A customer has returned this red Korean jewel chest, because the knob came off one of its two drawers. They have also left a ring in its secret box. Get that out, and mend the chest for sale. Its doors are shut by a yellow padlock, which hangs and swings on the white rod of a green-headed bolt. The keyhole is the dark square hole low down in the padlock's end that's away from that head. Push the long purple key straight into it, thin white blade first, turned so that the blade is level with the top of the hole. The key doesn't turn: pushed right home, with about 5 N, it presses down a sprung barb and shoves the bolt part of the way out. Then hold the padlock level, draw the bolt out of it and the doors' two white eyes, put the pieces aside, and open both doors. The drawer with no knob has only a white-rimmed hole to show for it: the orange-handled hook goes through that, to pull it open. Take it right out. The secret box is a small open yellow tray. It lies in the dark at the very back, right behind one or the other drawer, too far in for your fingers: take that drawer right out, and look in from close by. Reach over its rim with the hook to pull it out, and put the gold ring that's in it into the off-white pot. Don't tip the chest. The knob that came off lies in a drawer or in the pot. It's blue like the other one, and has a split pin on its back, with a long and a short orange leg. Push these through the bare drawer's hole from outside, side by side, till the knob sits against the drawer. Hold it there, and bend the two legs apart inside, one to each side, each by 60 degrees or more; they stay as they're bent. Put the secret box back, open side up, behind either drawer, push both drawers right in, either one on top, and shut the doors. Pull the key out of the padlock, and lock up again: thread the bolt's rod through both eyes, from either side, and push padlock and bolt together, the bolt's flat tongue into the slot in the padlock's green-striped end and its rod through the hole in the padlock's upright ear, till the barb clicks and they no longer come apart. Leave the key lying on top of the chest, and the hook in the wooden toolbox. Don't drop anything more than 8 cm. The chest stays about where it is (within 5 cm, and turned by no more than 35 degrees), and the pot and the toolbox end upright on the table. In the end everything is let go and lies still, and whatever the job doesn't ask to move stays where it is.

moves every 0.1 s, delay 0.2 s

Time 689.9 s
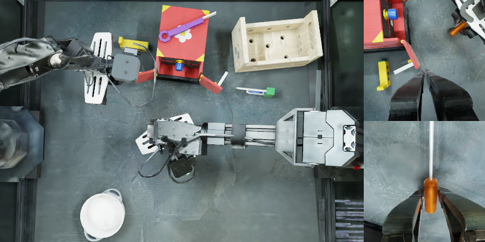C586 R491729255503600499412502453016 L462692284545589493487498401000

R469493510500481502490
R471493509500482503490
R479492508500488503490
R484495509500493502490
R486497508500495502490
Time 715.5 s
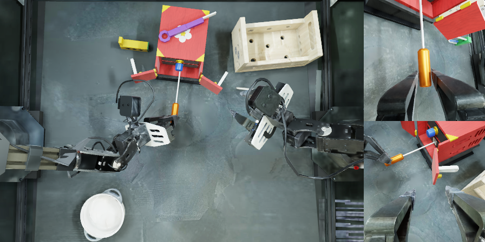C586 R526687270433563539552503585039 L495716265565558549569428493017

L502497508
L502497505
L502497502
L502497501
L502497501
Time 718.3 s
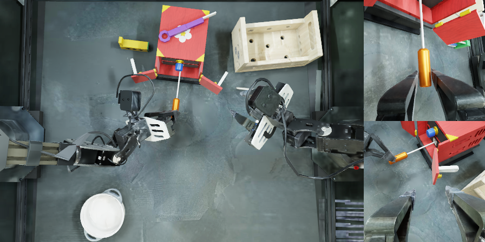C586 R526687270433563539552503585039 L496716268566557549568427493017

L494505496
L494505491
L495504486
L495504482
L496504481
L495504481
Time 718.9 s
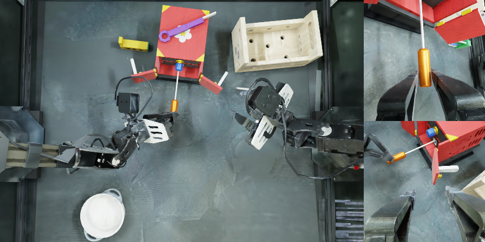C586 R526687270433563539552503585039 L495716267565557550568427494017

L495504480
L495504481
L496504487
L497504488
L496504488
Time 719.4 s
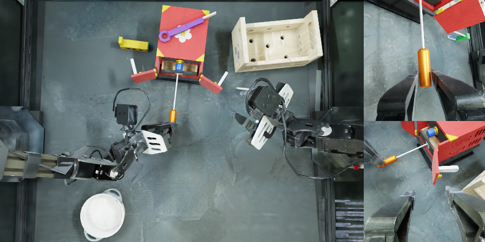C586 R526687270433563539552503585039 L494716260566557550568427494017

L497504486
L497504486
L498504488
L498504488
L499504489
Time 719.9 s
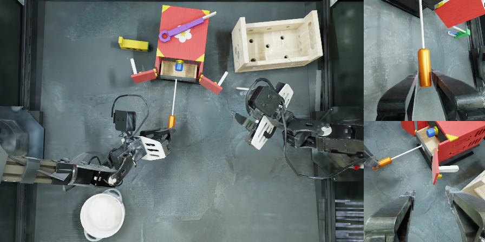C586 R526687270433563539552503585039 L493716257565557550568427494017

L499504491
L500504493
L500504495
L500504495
L501504495
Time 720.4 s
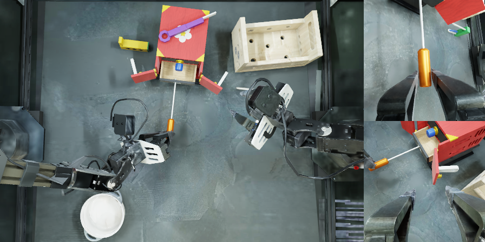C586 R526687270433563539552503585039 L492716255565557550568427494017

L501504495
L500504496
L500502498
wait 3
L502498501
L503497501
L504496502
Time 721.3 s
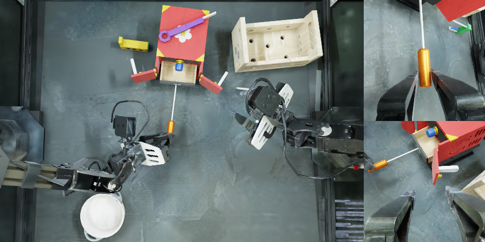C586 R526687270433563539552503585039 L492717253565558549569428493017

L505495503
L504496503
L501498504
L500498504
L500499504
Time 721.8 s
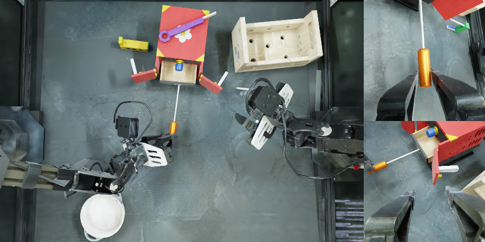C586 R526687270433563539552503585039 L494716253566558549569428492017

L500499504
L500499504
L500499504
L500499503
hold
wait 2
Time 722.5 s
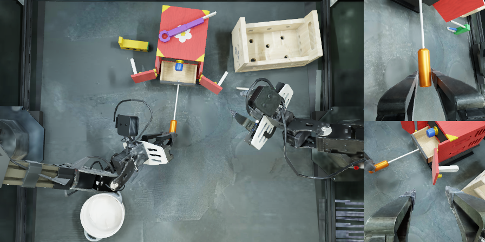C586 R526687270433563539552503585039 L494716254565558549569428493017

hold
L501498499
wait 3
R490492493502501494500 L500499496
R480484486504503487500 L500500491
R479482482504502488500 L500500491
R477485484502501485500 L500500486
R475488489501500482500 L500501484
R472492495499499480500 L496497481500500500490
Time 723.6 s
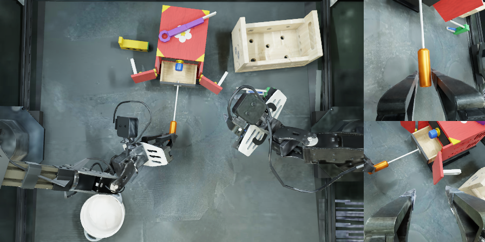C586 R521684267443570544555492583039 L494715253565558549569428494017

R472497498497497480500 L493494481
R475502503494496482483 L486482487500498499490
R478504509492496484483 L481471494500497498490
R483503510493497488489 L480474499501498498490
R485505511493496491500 L477476502501497498490
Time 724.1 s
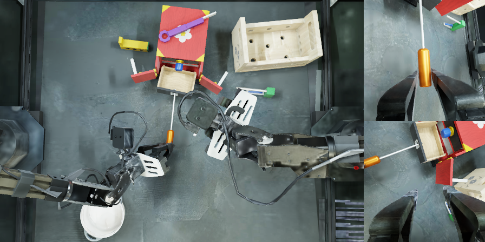C586 R509685266465585540545478587028 L491710247565557550568427495017

R485507511493494492500 L473476505501497498490
R485508514492494491500 L471473506501497498490
R485510517491493492500 L467475508501496498490
R485512518490492493500 L465478510501495497490
R485512519490493494500 L464480509501495497490
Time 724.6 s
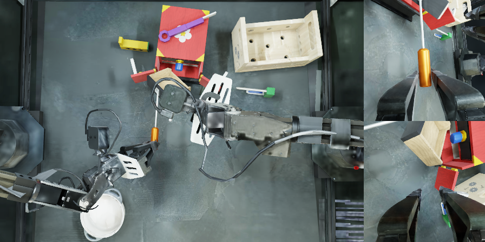C586 R503691271479594528532480593022 L482696249566553553563422499017

R486515520490493496500 L462486510501495497490
R487516519491493497500 L462491509501495497490
R489514518492494498500 L465496510501495497490
R491509514494495499500 L473499508501496499490
R493508509496497500500 L484503504
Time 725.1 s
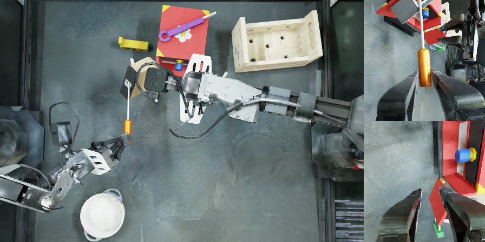C586 R499701279487598513518490598022 L467686253566548558556418504017

R494507507497498501500 L493506501
R494506505498498501500 L497507500
R494504505499498502500 L497508499502500502490
R495502504 L497508500502500502490
R494500503499499503500 L498507500502500503490
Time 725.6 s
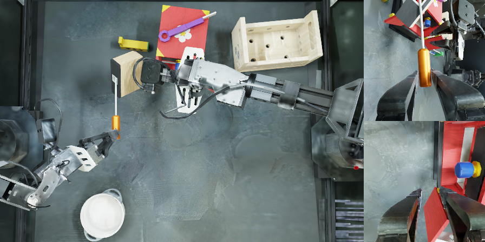C586 R498707283490599507513495599022 L462685255565547560554416506017

R496500503 L499506499502501502490
R496500504499499502500 L499504500
R496501504 L500502499
R496498503
R496494502
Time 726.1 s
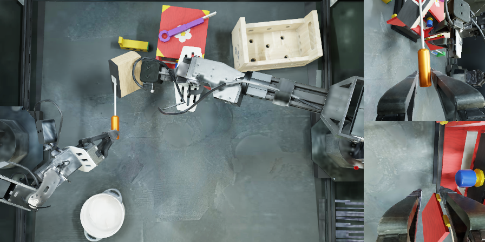C586 R497711284490599505511496599022 L462686255565547560556417505017

R497493501
R496492501
R496492501
R497492501
R497493501
R497493501
R498494501
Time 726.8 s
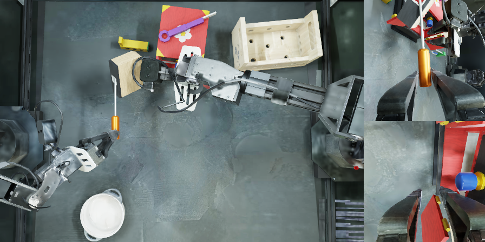C586 R497712284490599505511496599022 L462686255565547560556417505017

R499495501
R499496500
R500497500
hold
hold
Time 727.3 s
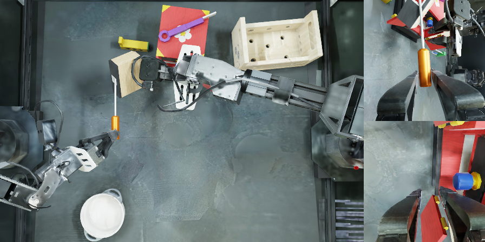C586 R496710285488599505511496599022 L462687255565547560556417505017

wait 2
R504490494
R507479488
R512474482499500500500
R515474478499500501500
R523480474499499505500
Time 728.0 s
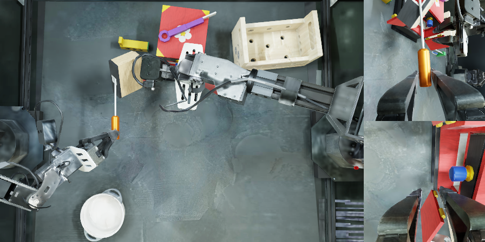C586 R497705284487599505512496599022 L462687255565547560556417505017

R529484473499499509500
R524490478499499508500
R526493479499499509500 L502499500504500501490
R530496477499499510500 L505497500509500502490
R529496478499499510500 L506495499510500502490
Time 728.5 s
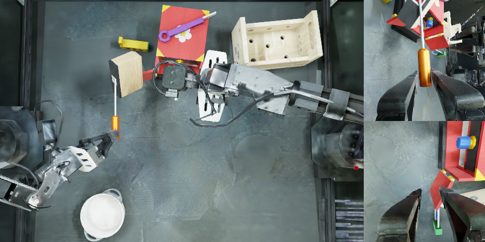C586 R507694276475597505512498599022 L462687255565547560556417504017

R530498477499498511500 L507494496510501502490
R533501476499498511500 L507492494509501502490
R530504478499498509500 L506493493508501502490
R531508478499498509500 L505493491506501503490
R534512477499498509500 L504494489504502504490
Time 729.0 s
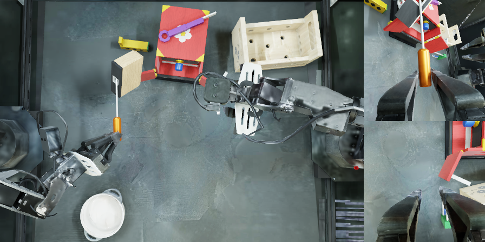C586 R521688269457590505512500599022 L463687253563541566560420493017

R531512479500498508500 L503495489503501503490
R532514479500498508500 L502496488502502504490
R534516478500498508500 L502497486502503505490
R532515480499498507500 L502497486502503504490
R519515486499498503500 L501499482501504505490
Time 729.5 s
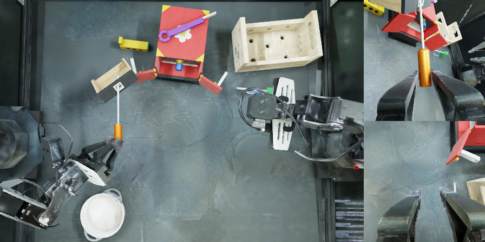C586 R535687262441580506511500599022 L464687249562540567564425486017

R508514492 L501500479501506506490
R502514495498499496500 L501502476501508507490
R501513496498499496500 L501504476502509508490
R501513496498499496500 L504507480502510509490
R501513496498499495500 L507510484502511510490
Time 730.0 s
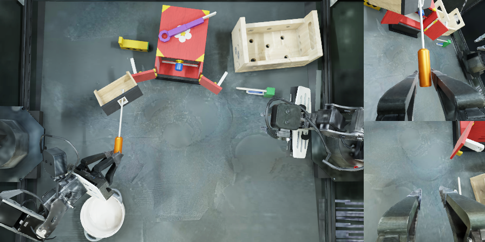C586 R542687258434575506510500600022 L463689241564544563570432477017

R501510497499499496500 L511513492503513512490
R501507498 L514516497504514513490
R501504499 L516519502504513514490
R501502500 L516520505504513514490
L516519506504512512490
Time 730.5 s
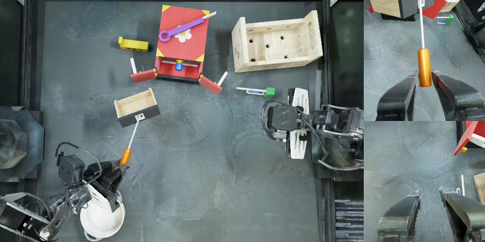C586 R542690257437577504509501600022 L466696235566553553575448459017

L516517507504512510490
L515516509503510508490
L515514510503509507490
L514514511503508506490
L514513511503508505490
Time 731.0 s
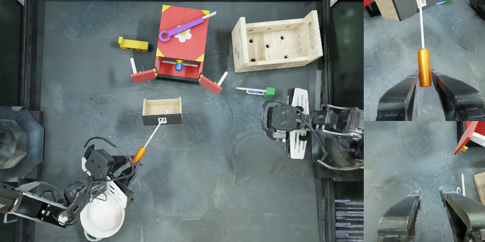C586 R542690257437578504509501600022 L472706237565561544573466440017

L513512511502507505490
L511510510502506504490
L510507509502505503490
L507503506501503501490
L507501504500502501490
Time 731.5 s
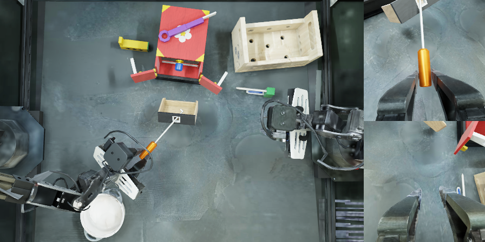C586 R542690257437578504508501600022 L476712240565565540568474432017

L507501504500502501490
L508501505500502501490
L509500505500502500490
L509500505500502500490
L509498504
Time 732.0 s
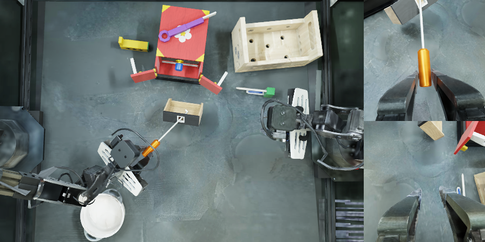C586 R542690257437578504508501600022 L477715241564567538566478428017

L508496503
L506494502
L506493502
L505493502
L505493502
